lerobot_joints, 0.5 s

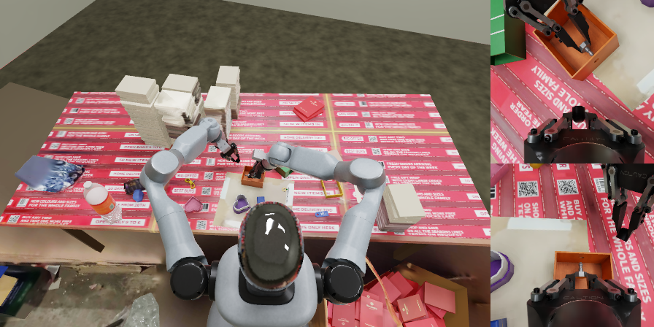R joints -143 -65 97 82 67 -34 -26, 562 55 34, 19 44 -88, 98 -18 13, 18. L joints 137 65 -82 -56 -24 -34 47, 650 119 41, 10 -38 -92, -57 74 -37, 20. Camera -154 36 1192, 56 3 -83, 3 -100 -2
{"right_j1.pos": -143.1, "right_j2.pos": -65.3, "right_j3.pos": 97.2, "right_j4.pos": 82.3, "right_j5.pos": 66.6, "right_j6.pos": -34.3, "right_j7.pos": -25.7, "right_grip.pos": 18, "left_j1.pos": 137.4, "left_j2.pos": 64.9, "left_j3.pos": -81.6, "left_j4.pos": -56.1, "left_j5.pos": -24.4, "left_j6.pos": -33.6, "left_j7.pos": 47.3, "left_grip.pos": 19}

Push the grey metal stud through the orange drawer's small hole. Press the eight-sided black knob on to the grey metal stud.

{"right_j1.pos": -139.4, "right_j2.pos": -67.0, "right_j3.pos": 91.5, "right_j4.pos": 82.2, "right_j5.pos": 71.4, "right_j6.pos": -31.2, "right_j7.pos": -24.2, "right_grip.pos": 0, "left_j1.pos": 141.4, "left_j2.pos": 62.3, "left_j3.pos": -84.7, "left_j4.pos": -51.2, "left_j5.pos": -43.9, "left_j6.pos": -28.7, "left_j7.pos": 60.7, "left_grip.pos": 0}
